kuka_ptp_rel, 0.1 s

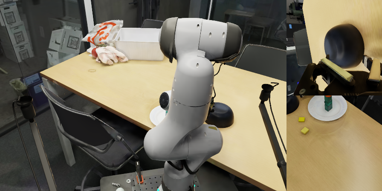R joints -1 -3 -20 -159 -117 135 63, 381 -263 62, 31 -78 -55, -22 50 -84, 86. Camera -515 197 842, 81 -11 -57, -13 -99 -1

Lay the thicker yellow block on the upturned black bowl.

PTP_REL {A1 -0.44, A2 -1.39, A3 -0.32, A4 1.56, A5 7.75, A6 2.92, A7 -7.99}
GRIP(78.3)
